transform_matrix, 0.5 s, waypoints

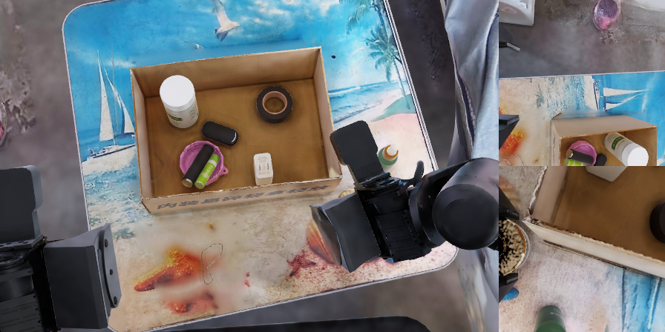R 337 -160 22, 30 6 -95, 21 -98 1, 53. L 327 237 180, 42 -3 -91, -7 -100 0, 64. Camera 164 36 985, 27 -6 -96, -20 -98 0
right matrix: 0.931 0.211 0.297 0.337 0.203 -0.977 0.058 -0.160 0.303 0.006 -0.953 0.022; gripper: 0.053
left matrix: 0.907 -0.071 0.416 0.327 -0.063 -0.997 -0.031 0.237 0.417 0.002 -0.909 0.180; gripper: 0.064

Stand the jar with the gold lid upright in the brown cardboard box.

right matrix: 0.935 0.176 0.308 0.347 0.170 -0.984 0.049 -0.157 0.312 0.006 -0.950 0.148; gripper: 0.011
left matrix: 0.907 -0.070 0.415 0.327 -0.063 -0.998 -0.031 0.237 0.416 0.002 -0.909 0.180; gripper: 0.065
